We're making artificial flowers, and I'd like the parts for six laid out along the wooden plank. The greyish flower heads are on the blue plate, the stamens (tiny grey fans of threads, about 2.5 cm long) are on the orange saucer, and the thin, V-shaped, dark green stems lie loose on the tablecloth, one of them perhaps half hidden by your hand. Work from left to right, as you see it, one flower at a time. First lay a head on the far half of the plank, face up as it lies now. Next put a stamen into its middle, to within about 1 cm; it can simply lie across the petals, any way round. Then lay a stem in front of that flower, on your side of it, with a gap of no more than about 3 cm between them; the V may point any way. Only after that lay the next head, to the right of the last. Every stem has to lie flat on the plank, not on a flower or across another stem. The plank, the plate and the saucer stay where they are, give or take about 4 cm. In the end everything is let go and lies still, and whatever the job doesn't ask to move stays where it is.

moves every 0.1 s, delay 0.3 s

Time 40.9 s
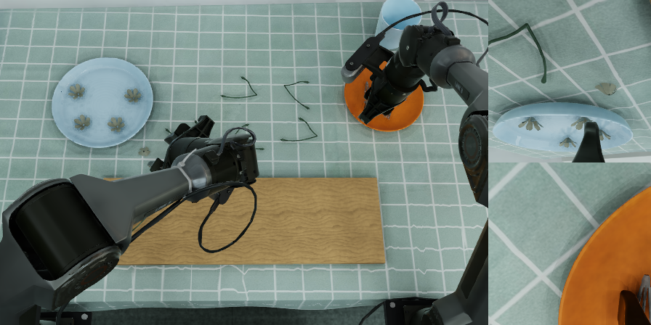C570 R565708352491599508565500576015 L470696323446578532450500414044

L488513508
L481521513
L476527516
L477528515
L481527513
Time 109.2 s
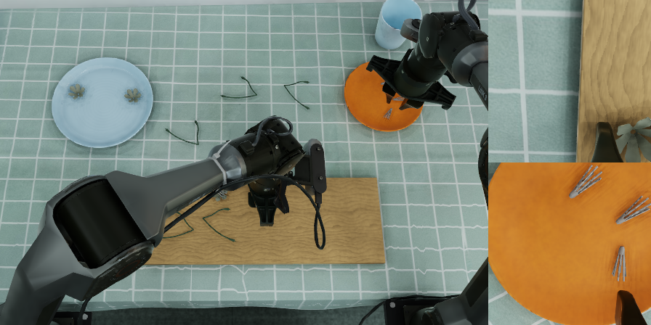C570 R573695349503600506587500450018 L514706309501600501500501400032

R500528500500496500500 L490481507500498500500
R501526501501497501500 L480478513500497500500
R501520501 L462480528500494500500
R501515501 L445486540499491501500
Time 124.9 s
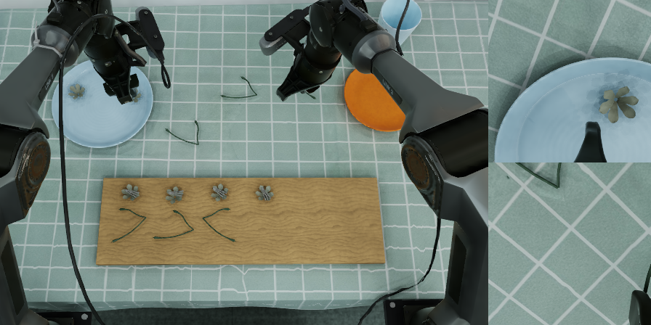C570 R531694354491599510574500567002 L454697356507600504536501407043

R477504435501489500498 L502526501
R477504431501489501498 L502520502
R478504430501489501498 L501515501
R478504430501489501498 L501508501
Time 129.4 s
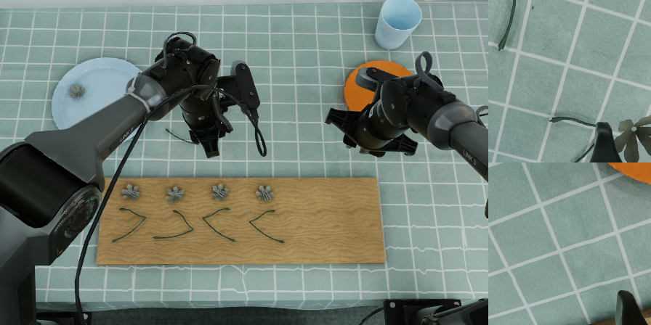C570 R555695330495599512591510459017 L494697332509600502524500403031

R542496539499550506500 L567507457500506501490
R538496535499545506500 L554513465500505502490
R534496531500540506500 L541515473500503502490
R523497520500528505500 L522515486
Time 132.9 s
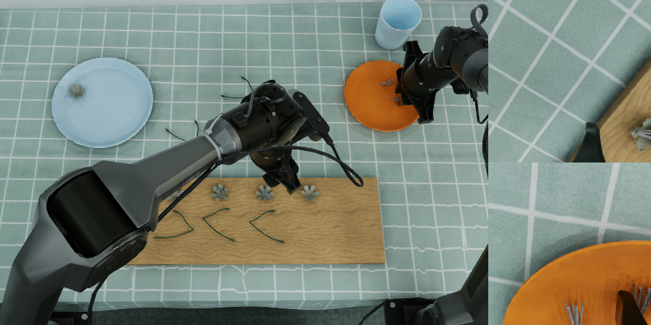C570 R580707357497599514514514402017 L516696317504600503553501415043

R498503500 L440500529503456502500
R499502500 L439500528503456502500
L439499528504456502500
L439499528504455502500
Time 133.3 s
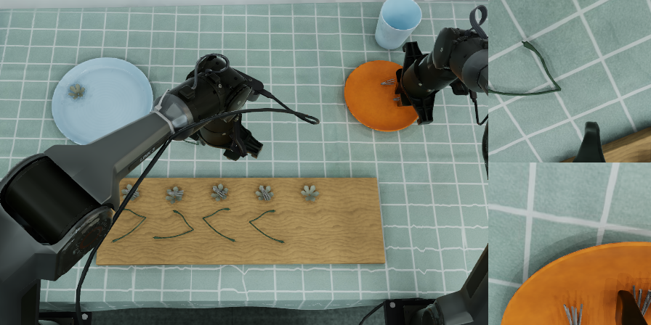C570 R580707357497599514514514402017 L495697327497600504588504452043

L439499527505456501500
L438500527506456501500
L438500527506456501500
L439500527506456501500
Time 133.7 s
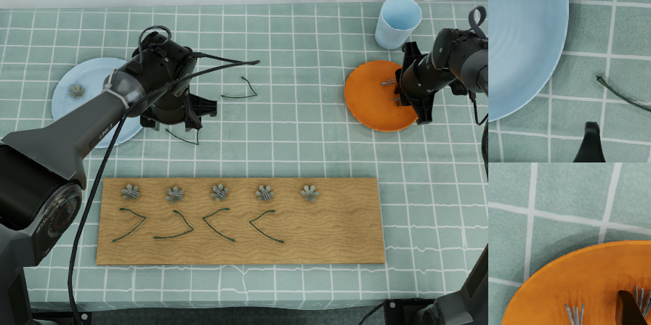C570 R580707357497599514514515402017 L473696338491599506599508508043

L439500527507456501500
L440501528507457501500
L445501526507461501500
L451501523507465501500
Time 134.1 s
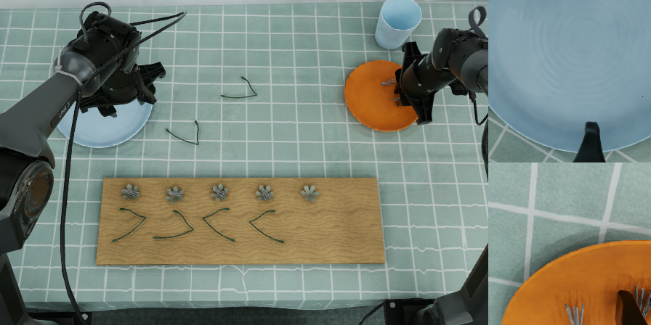C570 R580708357497599514514515402017 L452696347487599508583507556043

L466501515504476501500
L479502508502485500500
L490502502500493500500
L496502499500497500500
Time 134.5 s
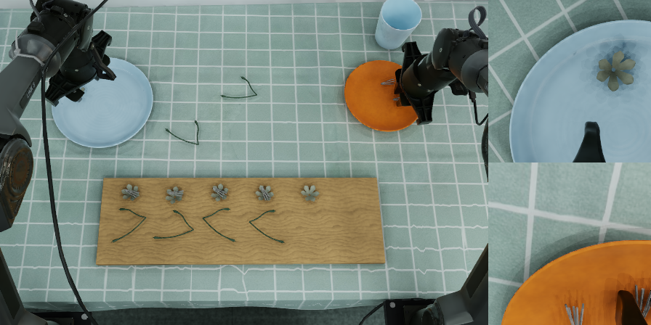C570 R580708357497599514514515402017 L434696355482598509551501586043

L498502498
L499503498
L499503498
L499503498
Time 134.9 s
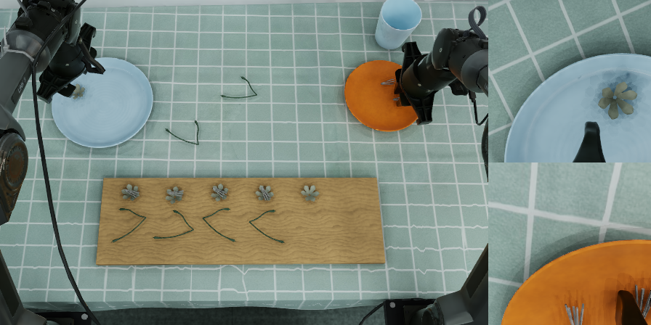C570 R580708357497599514514515402017 L431696357481598510543500590043

L499502498
L499502498
L499502498
hold
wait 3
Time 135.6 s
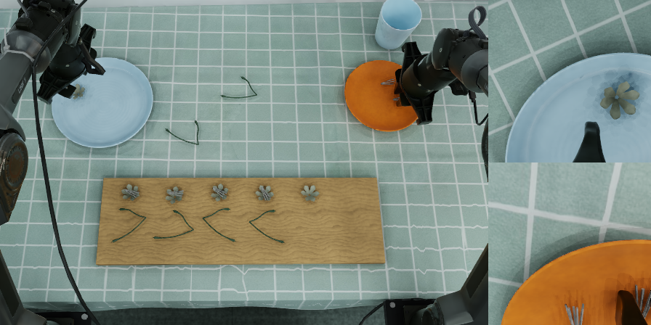C570 R580708357497599514514515402017 L431696357481598509543500590043

R500500499500500500482
R500500499500500500482
R500499500500500500495
R500499500500500500495
R500500500500500500495
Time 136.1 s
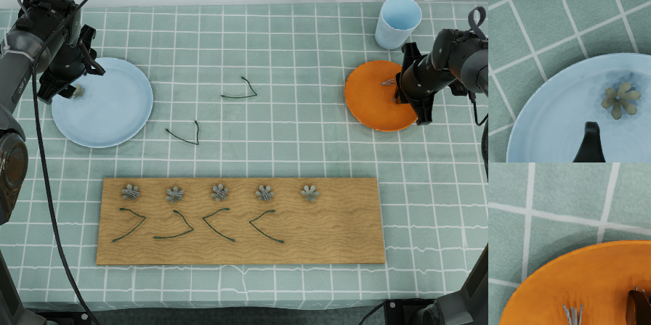C570 R580708357497599514514514402006 L431696356481598509543500590043

R500494499
R500489498
R497479494500498499495
R494469490500496499495
R481463478499490498495
R470463467498483497495
R456472455497476496495
R449480449496471495495
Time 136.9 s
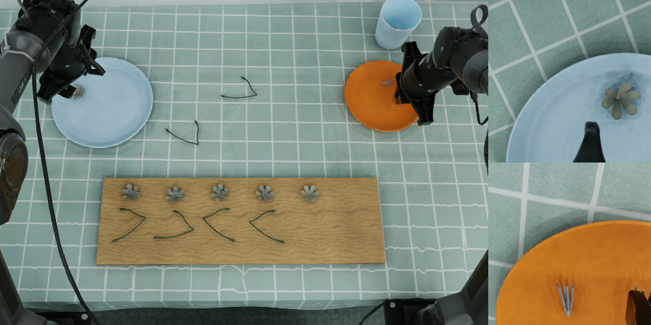C570 R578703355497599513516514402006 L431696356481598509543500590043

R445486447496469495495
R445489447497469496495
R445490447497469496495
R445491447497469497495
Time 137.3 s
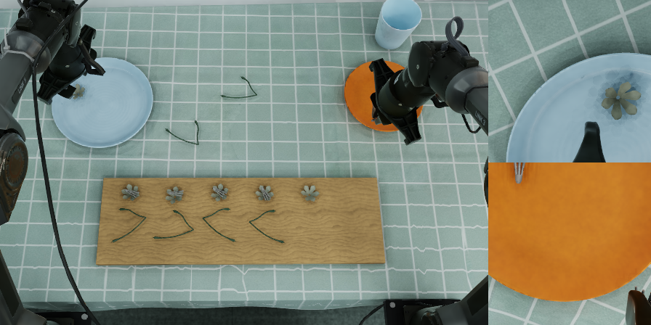C570 R563696339497600508542509409006 L431696356481598509543500590043

R451491452497472497495
R456491457498474498495
R472492471499483499495
R484493483500489499495
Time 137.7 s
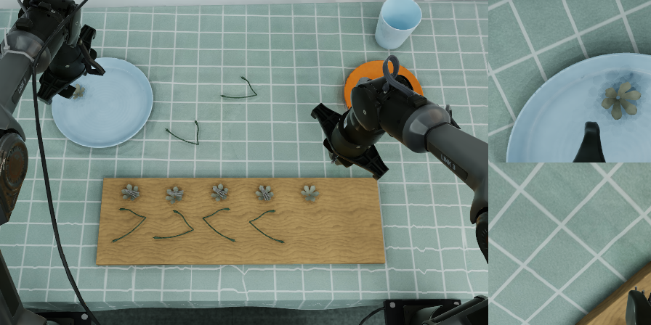C570 R543695320498600502571503430006 L431696356481598509543500590043

R494493494500495500495
R498493498
R500493500
R500493501
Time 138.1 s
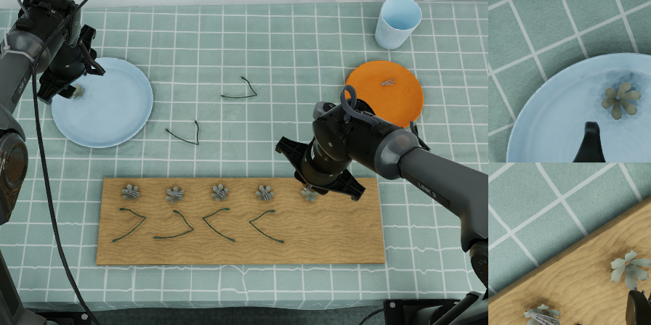C570 R533694310499600499583500445006 L431696356481598509543500590043

R500493501
R500493502
R500495502
R500496502
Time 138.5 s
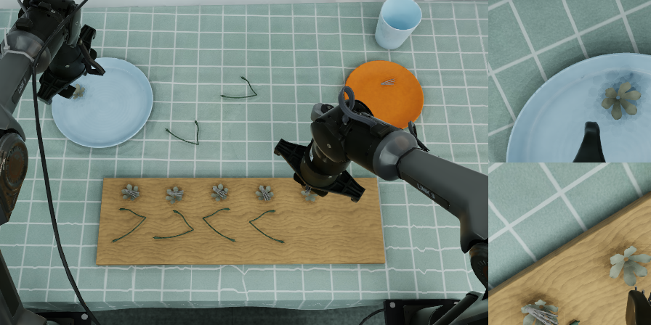C570 R533694309499600498584500446006 L431696356481598509543500590043

R499497502
R499498502
R500499502
hold
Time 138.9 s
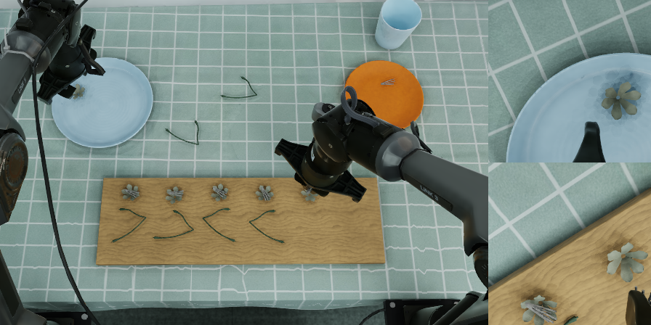C570 R533693309499600499584500446006 L431696356481598509543500590043

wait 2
R501506500
R502511500
R503519501
R505526500
R504527500
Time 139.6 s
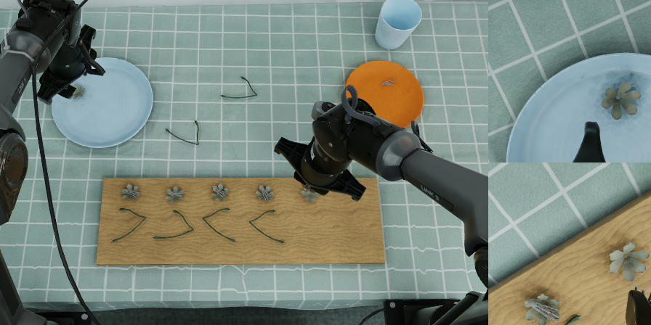C570 R533693310499600499584500446006 L431696356481598509543500590043

R502524499
R501518499
R501514499
R501510499
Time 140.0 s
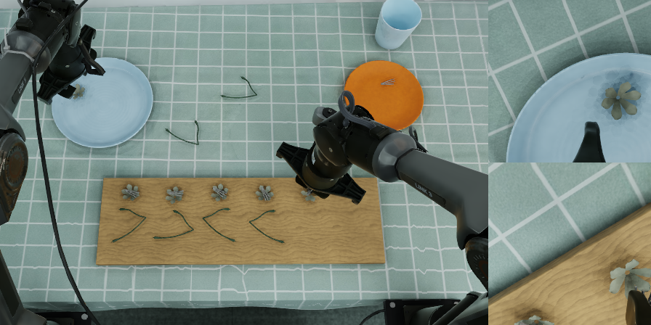C570 R534698310499600499585500447006 L431696356481598509543500590043

R501508499
R501507498
R501507498
R501507498
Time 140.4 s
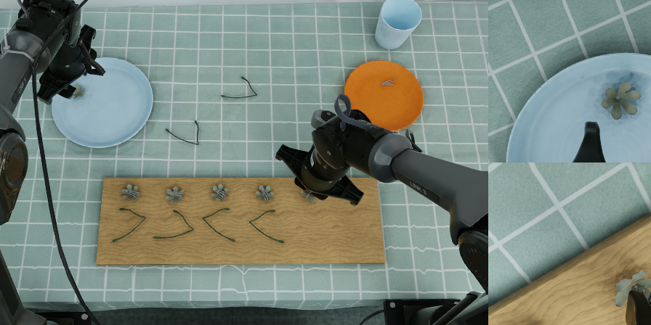C570 R534701310499600500585501447006 L431696356481598509543500590043

R501506499
R501503499
hold
hold
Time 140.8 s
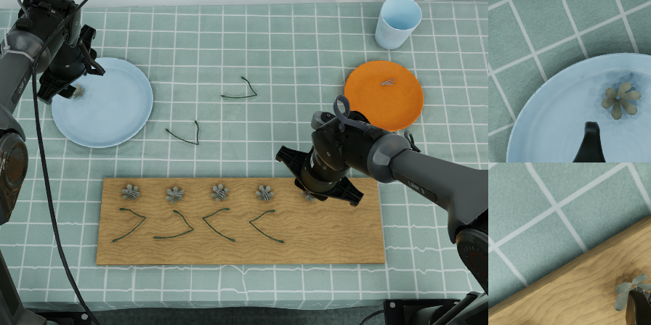C570 R534702310499600499585500447006 L431696356481598509543500590043

hold
R500500500501500500514
R500499500501500500510
R500494500500500500506
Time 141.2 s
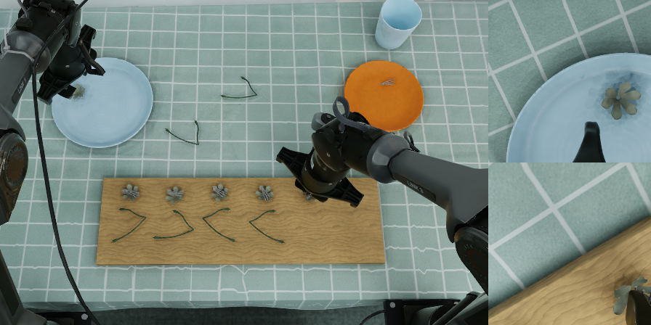C570 R534702310499600499585500447006 L431696356481598509543500590043

R499489501
R495483510502495500500
R491478520503490501500
R482477540506478501507
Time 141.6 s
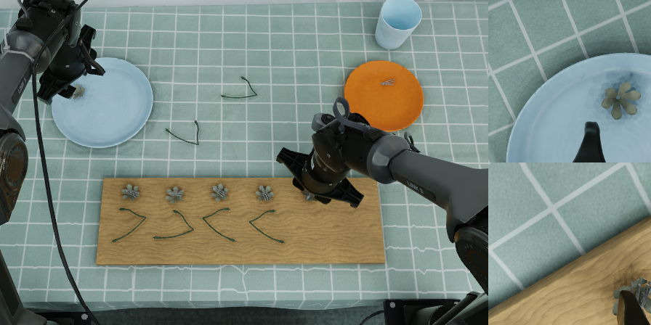C570 R534703309499600499584500447015 L431696356481598509543500590043

R478480555507468501507
R474488566508460499500
R473493571509456498500
R473496573510455496500
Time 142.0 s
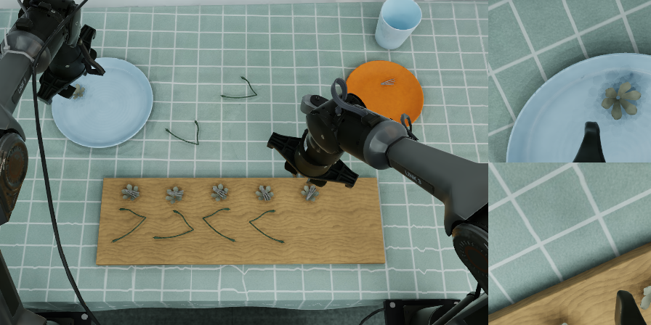C570 R529697318496600503591505459019 L431696356481598509543500590043

R473496573511455496500
R476495565511459495500
R479495559510463495500
R487495540507475495500
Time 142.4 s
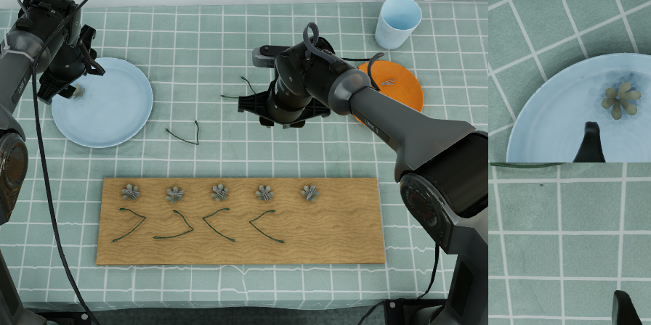C570 R518695341492599511600507505021 L431696356481598509543500590043

R494496524504484496500
R499496510502492497500
R501495505501496498500
R503495503
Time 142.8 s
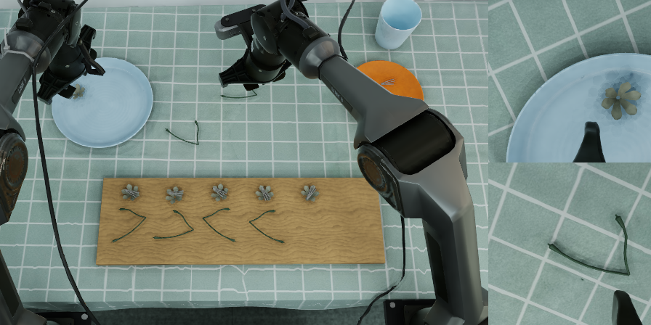C570 R510696358489598517591503540021 L431696356481598509543500590043

R503495502
R503496502
R502496502
R502496502
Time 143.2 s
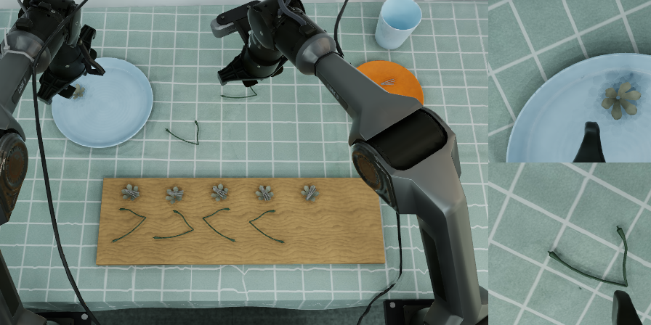C570 R509696360489598517589502546021 L431696356481598509543500590043

R501497501
hold
hold
hold
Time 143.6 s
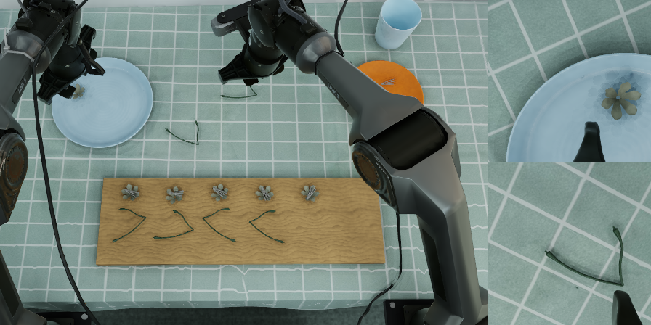C570 R509695360490598518589501546021 L431696356481598509543500590043

hold
R499506502
R499514504
R498523506
R497530508
R496530510
R496527510
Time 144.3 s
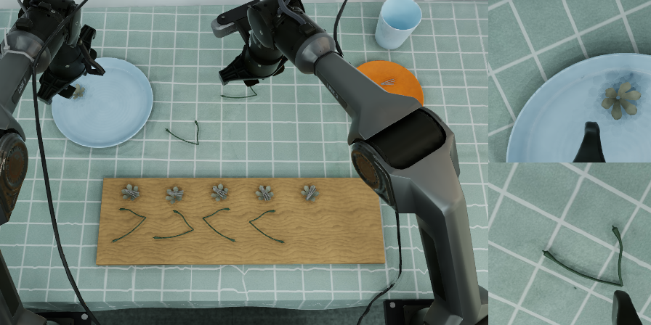C570 R510697360491598517589500546021 L431696356481598509543500590043

R497519508
R497514507
R497507506
R498504505
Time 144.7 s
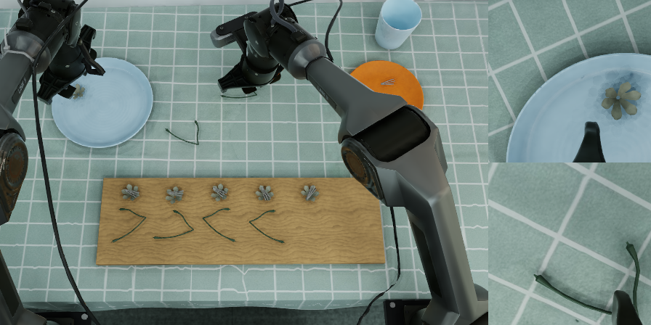C570 R509706362492598516589500546021 L431696356481598509543500590043

R498501504
R499501504
R499501504
R499501503
